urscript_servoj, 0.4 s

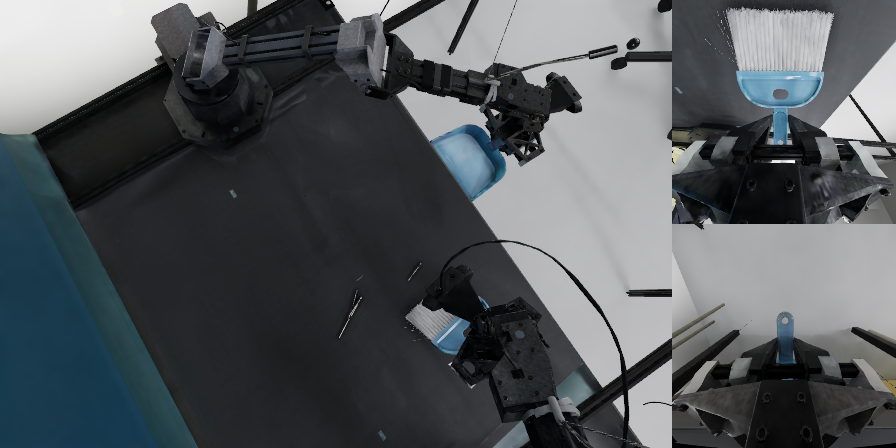R joints 51 68 -57 5 73 -41, -482 -85 -49, -12 -1 -99, 0 100 -1, 22. L joints -26 6 27 -11 71 -31, -163 220 93, -5 30 -95, -98 -17 0, 24. Camera 11 9 792, -10 -15 -98, -85 53 0
servoj([0.8865, 1.1914, -0.9961, 0.0916, 1.2770, -0.7133]) # right
rq_move(172) # right
servoj([-0.4597, 0.1058, 0.4705, -0.1878, 1.2429, -0.5495]) # left
rq_move(163) # left

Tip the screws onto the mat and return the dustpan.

servoj([0.8679, 1.1830, -0.9989, 0.0913, 1.2878, -0.7049]) # right
rq_move(255) # right
servoj([-0.4630, 0.0984, 0.4712, -0.1914, 1.2417, -0.5482]) # left
rq_move(255) # left
